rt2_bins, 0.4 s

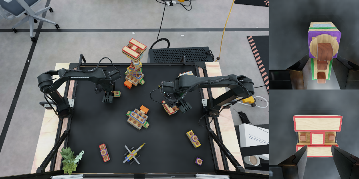R 33 -219 114, 0 0 -100, 87 49 0, 38. L 122 163 37, -1 -18 -98, 100 -7 0, 31. Camera -295 17 1010, 41 0 -91, 0 -100 0

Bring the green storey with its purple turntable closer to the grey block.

0 128 128 128 128 128 128 135 128 129 143 129 128 128 255
